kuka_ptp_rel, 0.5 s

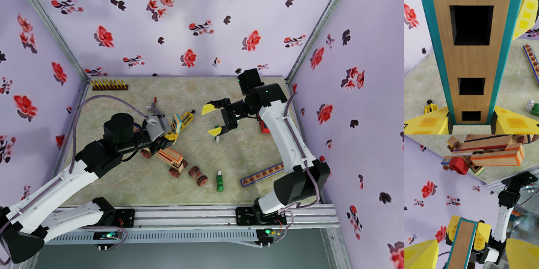R joints 16 89 95 -76 -57 83, 261 -84 308, -5 85 -52, -85 -31 -43, 57. L joints -41 60 54 -15 19 18, 233 34 294, 46 -82 -33, -89 -43 -18, 31. Camera -121 -44 912, 48 -3 -88, -2 -100 2

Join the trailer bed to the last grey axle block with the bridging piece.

R: PTP_REL {A1 0.00, A2 0.02, A3 -0.11, A4 0.09, A5 -0.04, A6 -0.06}
R: GRIP(56.9)
L: PTP_REL {A1 -1.97, A2 9.62, A3 -12.06, A4 29.29, A5 1.63, A6 2.50}
L: GRIP(0.0)
